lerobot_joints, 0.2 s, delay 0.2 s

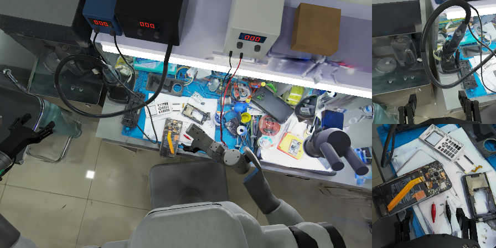R joints -21 20 -26 -122 -10 47 25, 300 -20 53, 47 54 -70, 76 -65 0, 72. L joints 24 44 -56 -118 -16 60 -70, 365 424 302, 73 -35 -58, -41 -91 4, 72. Camera 183 6 1007, 18 -2 -98, -11 -99 0
{"right_j1.pos": -21.2, "right_j2.pos": 20.3, "right_j3.pos": -25.7, "right_j4.pos": -122.0, "right_j5.pos": -10.2, "right_j6.pos": 46.5, "right_j7.pos": 25.3, "right_grip.pos": 100, "left_j1.pos": 23.6, "left_j2.pos": 43.5, "left_j3.pos": -56.0, "left_j4.pos": -118.0, "left_j5.pos": -16.1, "left_j6.pos": 59.8, "left_j7.pos": -70.5, "left_grip.pos": 100}

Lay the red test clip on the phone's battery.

{"right_j1.pos": -21.3, "right_j2.pos": 19.9, "right_j3.pos": -25.8, "right_j4.pos": -121.7, "right_j5.pos": -10.6, "right_j6.pos": 46.3, "right_j7.pos": 25.4, "right_grip.pos": 45, "left_j1.pos": 23.6, "left_j2.pos": 43.5, "left_j3.pos": -56.0, "left_j4.pos": -118.0, "left_j5.pos": -16.1, "left_j6.pos": 59.8, "left_j7.pos": -70.5, "left_grip.pos": 100}
